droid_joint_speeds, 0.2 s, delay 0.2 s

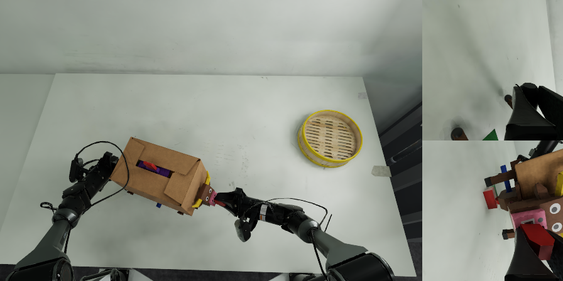R joints 21 92 -27 -65 -55 -44, 242 -33 128, 29 90 -32, 37 20 91, 21. L joints 16 85 -37 -92 16 33, 371 337 98, 74 -8 -67, 60 -37 71, 22. Camera 62 -21 943, 42 2 -91, 2 -100 -2

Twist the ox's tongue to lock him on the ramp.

[-0.03, 0.00, -0.02, -0.07, 0.00, -0.42, 1.00, -0.01, 0.00, -0.02, 0.11, -0.02, -0.13, 1.00]
